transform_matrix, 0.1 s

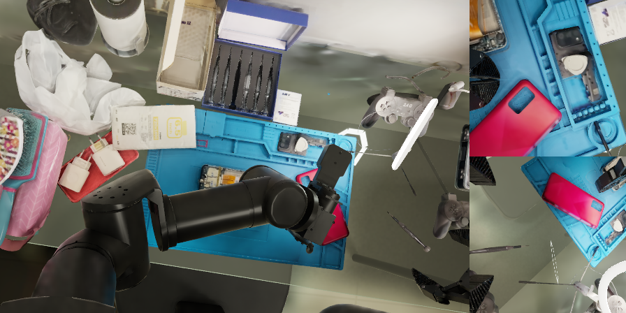R 151 -384 120, 28 32 -91, 76 -65 0, 105. L 228 -106 17, 17 -6 -98, -32 -95 0, 2. Camera 181 163 1001, 12 -14 -98, 13 -98 15
right matrix: 0.593 0.756 0.278 0.151 0.684 -0.655 0.321 -0.384 0.425 0.000 -0.905 0.120; gripper: 0.105
left matrix: 0.932 -0.322 0.165 0.228 -0.318 -0.947 -0.055 -0.106 0.174 -0.001 -0.985 0.017; gripper: 0.002

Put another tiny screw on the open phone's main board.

right matrix: 0.593 0.755 0.279 0.151 0.683 -0.655 0.323 -0.384 0.427 -0.001 -0.904 0.120
left matrix: 0.932 -0.322 0.164 0.228 -0.317 -0.947 -0.054 -0.103 0.173 -0.002 -0.985 0.022; gripper: 0.000
